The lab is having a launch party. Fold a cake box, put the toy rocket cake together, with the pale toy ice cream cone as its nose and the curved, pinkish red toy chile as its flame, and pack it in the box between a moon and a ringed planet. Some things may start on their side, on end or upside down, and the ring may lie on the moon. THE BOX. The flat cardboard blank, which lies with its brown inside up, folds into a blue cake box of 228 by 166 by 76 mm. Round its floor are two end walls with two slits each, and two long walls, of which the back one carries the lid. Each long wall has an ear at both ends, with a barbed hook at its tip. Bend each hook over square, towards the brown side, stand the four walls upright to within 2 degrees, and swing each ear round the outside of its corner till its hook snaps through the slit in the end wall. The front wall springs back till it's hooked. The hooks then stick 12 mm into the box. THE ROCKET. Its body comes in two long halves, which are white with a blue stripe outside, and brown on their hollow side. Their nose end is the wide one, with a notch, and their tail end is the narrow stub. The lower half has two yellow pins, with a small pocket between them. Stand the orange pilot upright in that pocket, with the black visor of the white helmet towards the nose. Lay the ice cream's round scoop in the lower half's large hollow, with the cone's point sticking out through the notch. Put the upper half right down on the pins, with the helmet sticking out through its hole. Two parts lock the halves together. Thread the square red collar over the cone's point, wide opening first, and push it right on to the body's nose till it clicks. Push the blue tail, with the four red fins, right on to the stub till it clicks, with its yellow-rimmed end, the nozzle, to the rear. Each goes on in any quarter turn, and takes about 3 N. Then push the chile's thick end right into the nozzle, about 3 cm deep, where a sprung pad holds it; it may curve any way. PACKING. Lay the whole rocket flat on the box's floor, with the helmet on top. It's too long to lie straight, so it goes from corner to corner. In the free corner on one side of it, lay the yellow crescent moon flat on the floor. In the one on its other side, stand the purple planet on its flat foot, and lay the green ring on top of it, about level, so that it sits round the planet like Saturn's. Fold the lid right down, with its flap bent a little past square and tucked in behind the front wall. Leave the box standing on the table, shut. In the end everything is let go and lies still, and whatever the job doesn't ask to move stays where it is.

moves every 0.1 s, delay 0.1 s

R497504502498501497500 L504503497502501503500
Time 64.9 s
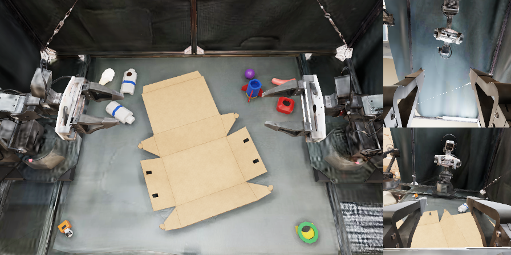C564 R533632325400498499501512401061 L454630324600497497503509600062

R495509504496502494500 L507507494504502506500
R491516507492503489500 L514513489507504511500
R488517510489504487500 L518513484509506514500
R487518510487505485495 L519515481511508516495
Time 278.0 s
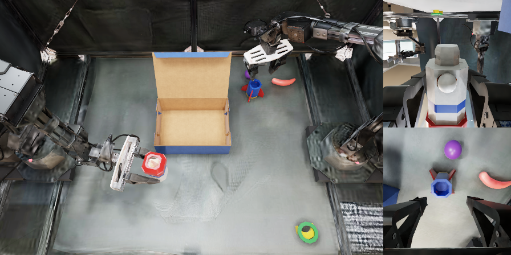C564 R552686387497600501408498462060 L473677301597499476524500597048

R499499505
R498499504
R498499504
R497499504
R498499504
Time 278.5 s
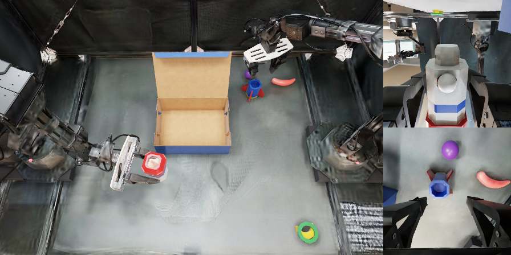C564 R552686388499600500407498463060 L473677301597499476524500597048

R499500502
hold
hold
hold
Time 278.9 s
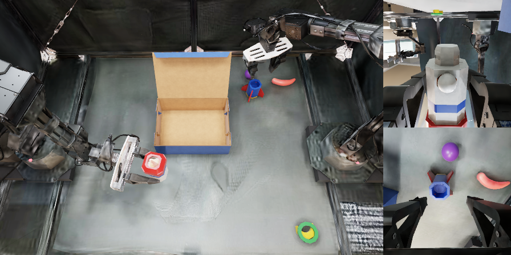C564 R552686388499600500407498463060 L473677301597499476524500597048

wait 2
R496506497
R494511494
R492517492
R492521489
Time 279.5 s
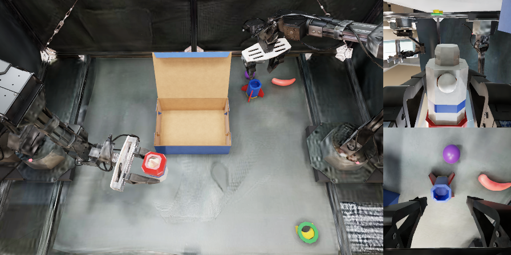C564 R550687389498600500407498465060 L473677301597499476524500597048

R496521490
R499519492
R501520494
R501521494
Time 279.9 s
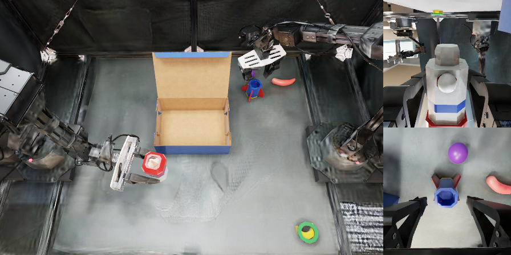C564 R548693387498600501407498464060 L473677301597499476524500597048

R501520494
R501518494
R501514494
R501510494
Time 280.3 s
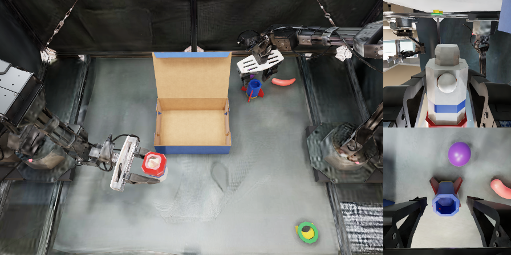C564 R548699387498600501407498464060 L473677301597499476524500597048

R502506494499498499495
R502504494499499499495
R502504493
R501503494
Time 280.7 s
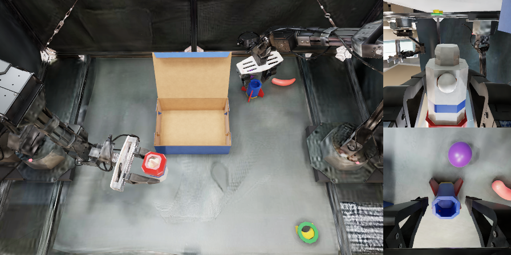C564 R548700387498600501407498464056 L473677301597499476524500597048

R502504494
R501502495
R501501497500499499486
R500500499500499500486
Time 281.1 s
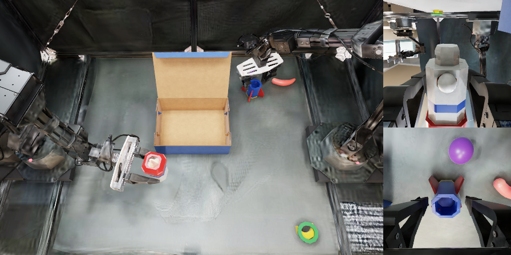C564 R549700386498600500407498463053 L473677301597499476524500597048

R500500499500500500493
hold
hold
hold
R500499501500500500487
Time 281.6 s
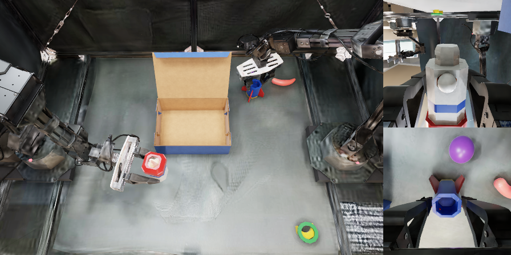C564 R549701386499600500407499463043 L473677301597499476524500597048

R500500500500500500487
R500500500500500500488
R500499500500500500488
R500500501500500500488
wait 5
R500492501
R501485500
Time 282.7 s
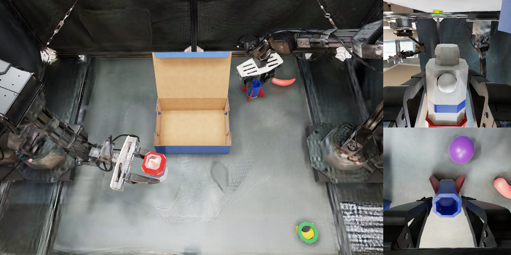C564 R549701386499600500407499463042 L473677301597499476524500597048

R497471498502499501490
R493458496504498504490
R486449485507494508490
R483445476509491510490
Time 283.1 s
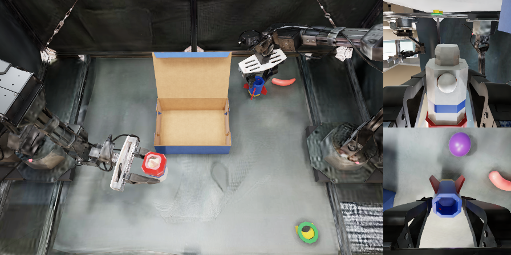C564 R549692384498600500408498462042 L473677301597499476524500597048

R481447466510488511490
R482452460509487511490
R482457456508486511490
R481459453507485512490
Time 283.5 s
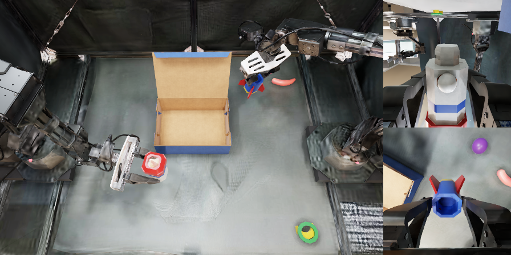C564 R542674372484598510415492448042 L473677301597499476524500597048

R483469457504486509490
R485477461503487507490
R486482464502488505490
R485485463501488504490
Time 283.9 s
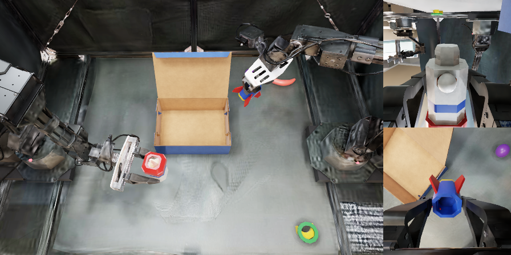C564 R535662356471595512428486433042 L473677301597499476524500597048

R485488462501487503490
R483487462501487504490
R486489475500491504490
R486494475500492502490
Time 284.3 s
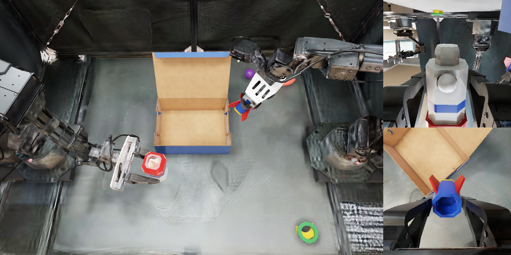C564 R532660345468594508438485423042 L473677301597499476524500597048

R483497471500490500490
R480500463499487499490
R481505462499488497490
R482509463499489496490
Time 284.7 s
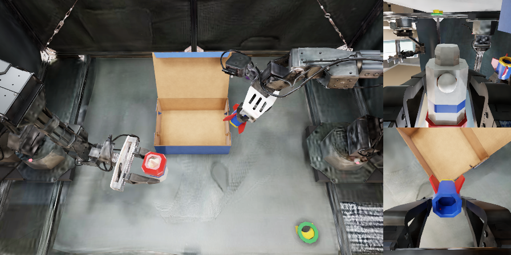C564 R527660335467595503447485416042 L473677301597499476524500597048

R482512462500488496490
R486507475500492497490
R486510477500493497490
R484515474500493495490
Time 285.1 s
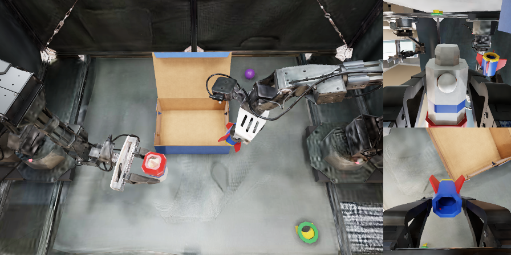C564 R523664323472596499457487411042 L473677301597499476524500597048

R482519468500492494490
R487513476500494496490
R488514478500495496490
R487519476501494495490
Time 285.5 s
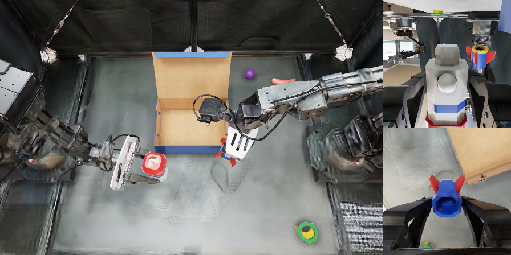C564 R520670315480598497464489407042 L473677301597499476524500597048

R486524470501493494490
R489515477500495496490
R489517480501496496490
R488522479501496495490
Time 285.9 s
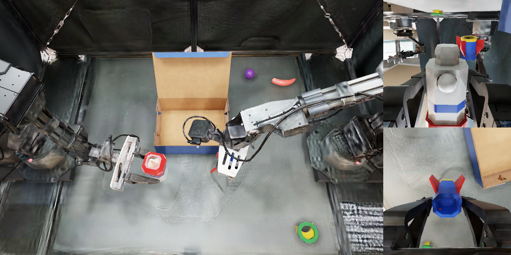C564 R517677307487599497470493405042 L473677301597499476524500597048

R487528474501494494490
R490518481501495496490
R491519483501496497490
R491520484501497497490
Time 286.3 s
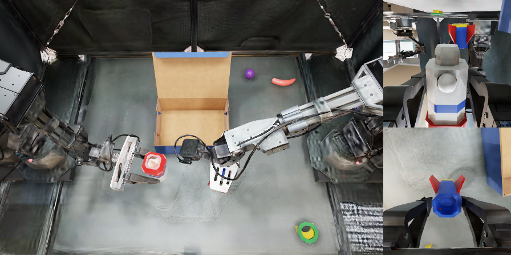C564 R514686300495600498475497403042 L473677301597499476524500597048

R491521483501497497490
R492517485501497498490
R494514490
R495512493
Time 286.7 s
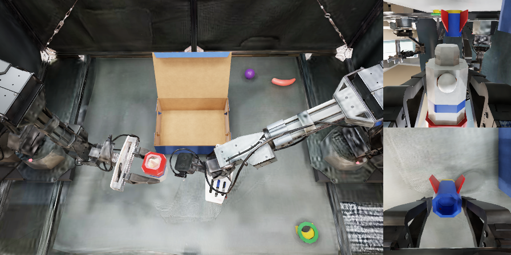C564 R513693296500600499478499403042 L473677301597499476524500597048

R495510495
R496509496500500500490
R498509497
R498508497
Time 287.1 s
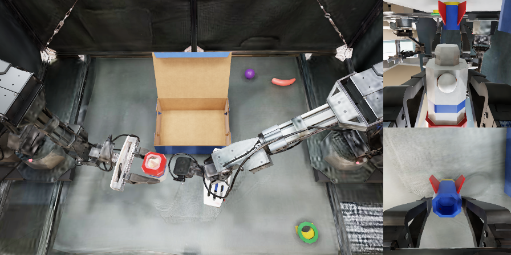C564 R512697295500600499478499402042 L473677301597499476524500597048

R497507498
R499506497
R499505498
R500504499
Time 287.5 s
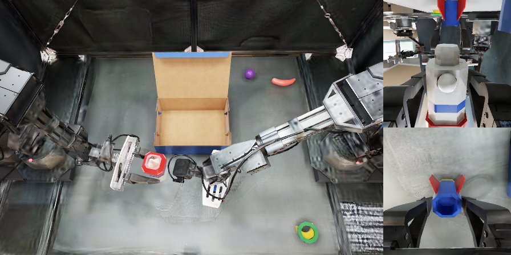C564 R511699295499600499478499402042 L473677301597499476524500597048

R501503499
R501502498
R501502499
R501501499
R501501498
R501501499
hold
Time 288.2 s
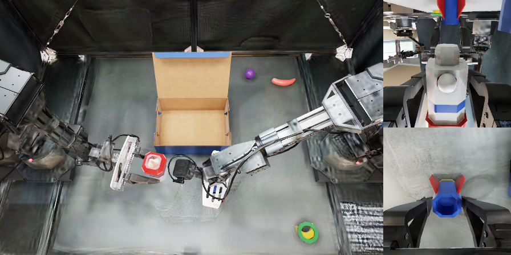C564 R511700295499600499478499402042 L473677301597499476524500597048

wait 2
R500501500
R500501500
R500502500500500500509
hold
R500501499500499500514
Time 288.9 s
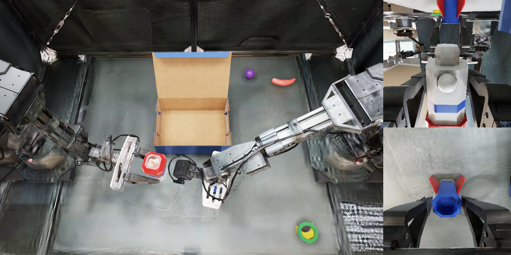C564 R512700295499600499478499402042 L473677301597499476524500597048

R501501500500500500510
hold
hold
hold
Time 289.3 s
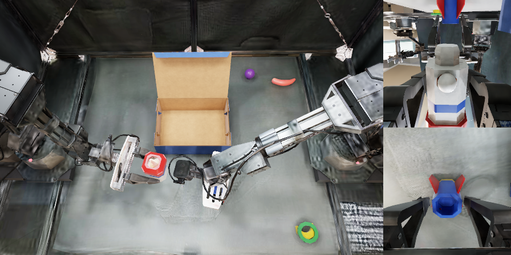C564 R512701295500600499478499402052 L473677301597499476524500597048

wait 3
R500496500
R499492500
R499483499
R498475499
R500467505498497501500
R503464513498495502500
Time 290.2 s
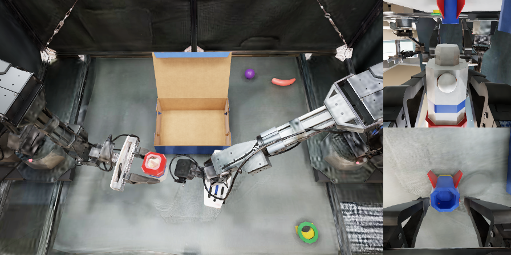C564 R514696295502600500480500402052 L473677301597499476524500597048

R510469523496492502500
R516477532495491501500
R520485536495491500500
R522489536495491500500
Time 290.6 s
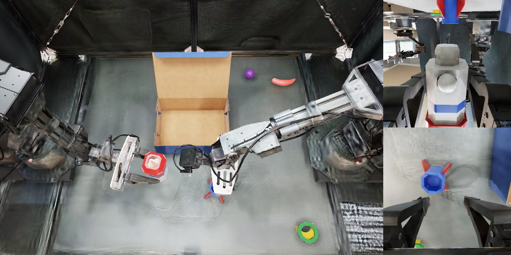C564 R518689302502600496491496401052 L473677301597499476524500597048

R522491536495492501500
R522491536495493501500
R514494524497496501500
R515495523497496502500 L505500500
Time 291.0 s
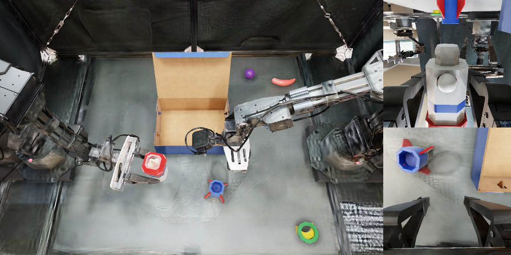C564 R525686314503599490502490400052 L473677301597499476524500597048

R520496525496494503500 L509500498
R523495533495494503500 L512501497
R515497524496497502500 L510501498
R515498523496498502500 L520500496
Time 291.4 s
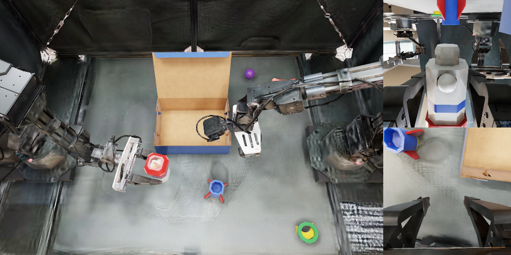C564 R532685323501599486510486401052 L475678300597500476524500597048

R518499526496497503500 L532500494
R522499535496498504500 L539499492499500500490
R514499525497500503500 L528499495
R515500523497500503500 L529497495
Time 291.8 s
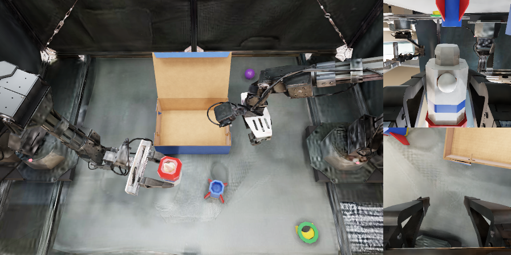C564 R539685333498598482515482403052 L485679298597501476524501597048

R519500525496499505500 L535496495
R524501532496500506500 L542494494
R517501523497501504500 L530495496
R516502522498501504500 L530493496
